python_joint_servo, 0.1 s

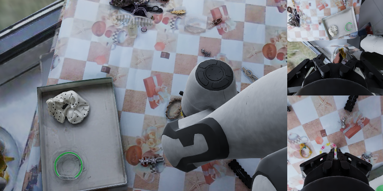R joints 10 12 9 -156 -10 168 94, 364 -164 26, 0 0 -100, -94 34 0, 9. L joints -1 -41 -1 -152 0 113 45, 336 300 328, 3 1 -100, -100 4 -2, 85. Camera 86 -73 952, 34 5 -94, 14 -99 0
right.servo_j([0.183, 0.217, 0.161, -2.727, -0.178, 2.940, 1.649])
right.gripper.move(0.009)
left.servo_j([-0.014, -0.721, -0.018, -2.661, 0.001, 1.965, 0.791])
left.gripper.move(0.085)

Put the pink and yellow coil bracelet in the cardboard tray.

right.servo_j([0.206, -0.001, 0.306, -2.774, -0.005, 2.776, 1.649])
right.gripper.move(0.000)
